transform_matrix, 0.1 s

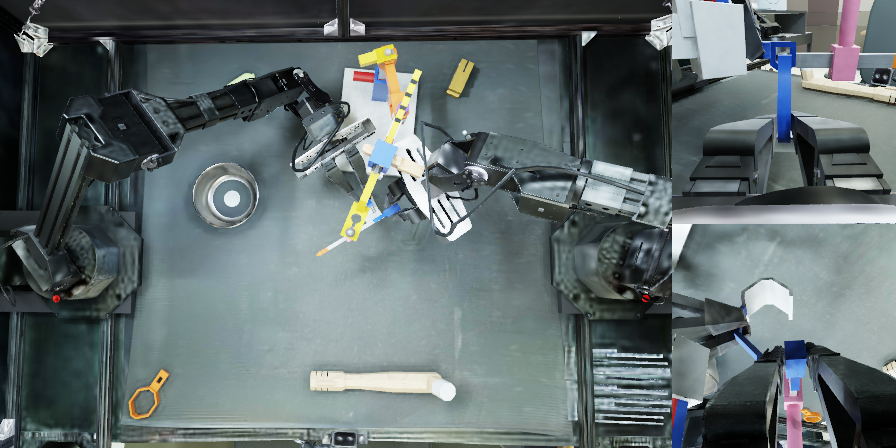R 81 -81 146, -15 33 -93, -86 -51 -5, 12. L 107 -33 96, -86 -52 -3, -51 86 -2, 7. Camera 1 -7 855, 8 2 -100, 0 -100 -2
right matrix: 0.489 -0.860 -0.148 0.081 -0.793 -0.509 0.335 -0.081 -0.363 -0.046 -0.931 0.146; gripper: 0.012
left matrix: -0.039 -0.515 -0.856 0.107 -0.002 0.857 -0.515 -0.033 0.999 -0.018 -0.034 0.096; gripper: 0.007

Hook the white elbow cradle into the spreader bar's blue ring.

right matrix: 0.489 -0.860 -0.148 0.081 -0.793 -0.509 0.335 -0.081 -0.363 -0.047 -0.930 0.146; gripper: 0.000
left matrix: -0.038 -0.511 -0.859 0.106 0.001 0.859 -0.512 -0.035 0.999 -0.020 -0.032 0.100; gripper: 0.000
